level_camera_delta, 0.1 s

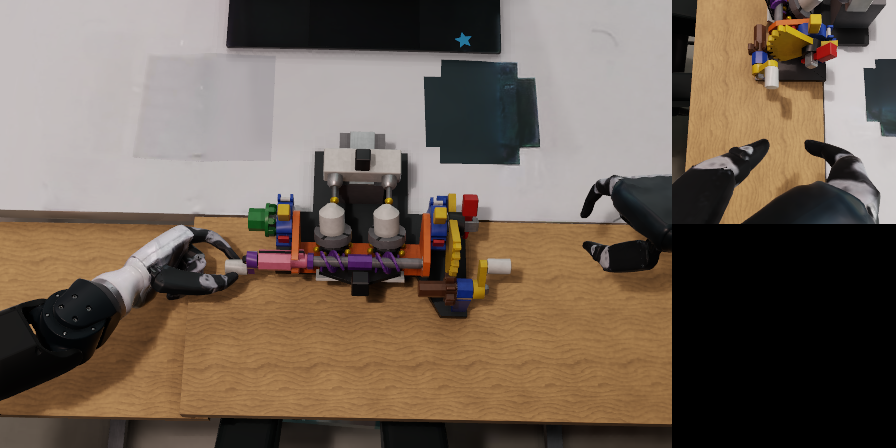R 269 940 340, -49 87 1, 2 -1 100, 29, tips 10 92 162, 11 144 178, -5 100 117, -19 108 113, -38 117 111. L -121 1061 338, 96 25 -10, 1 34 94, 16, tips 11 106 157, 12 150 160, 26 112 111, 34 109 111, 57 108 108. Camera 1117, 0 94 35, 100 0 0

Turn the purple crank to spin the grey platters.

R500500500500500500506t500501500i500500500m500500500 L501491521503499498484t500500500i500500500m500500500
